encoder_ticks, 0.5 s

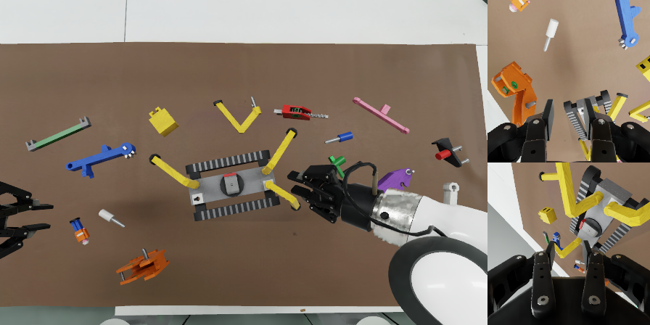R joints 8 -16 14 -142 76 143 22, 479 -112 219, 32 71 -63, -70 -27 -66, 40. L joints 10 -28 -6 -133 -23 104 -66, 416 382 262, 2 -32 -95, 99 -14 7, 34. Camera 462 0 748, 11 0 -99, 0 -100 0
2141,1864,2210,434,2916,3680,2296,40,2160,1733,1980,533,1791,3237,1292,34

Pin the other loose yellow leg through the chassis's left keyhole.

2130,2030,2235,621,2655,3664,2246,40,2160,1733,1980,533,1791,3237,1292,35
